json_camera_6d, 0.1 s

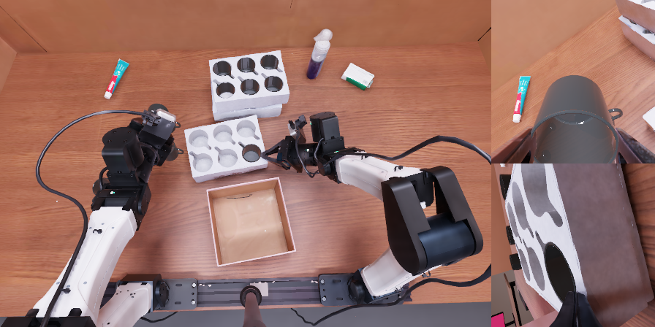R 57 -22 780, -83 0 55, 52 36 78, 0. L -221 -92 687, -1 -69 73, 83 40 38, 50. Camera 795, 0 -33 -94
{"right": {"position": [0.057, -0.022, 0.780], "rotation": [0.203, -0.931, 0.303, 0.516, 0.364, 0.775], "gripper": 0.000}, "left": {"position": [-0.221, -0.092, 0.687], "rotation": [0.554, -0.608, -0.568, 0.832, 0.400, 0.384], "gripper": 0.050}}

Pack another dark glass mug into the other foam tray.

{"right": {"position": [0.060, -0.012, 0.789], "rotation": [0.212, -0.918, 0.335, 0.537, 0.396, 0.745], "gripper": 0.000}, "left": {"position": [-0.173, -0.086, 0.676], "rotation": [0.737, -0.524, -0.428, 0.670, 0.649, 0.360], "gripper": 0.037}}
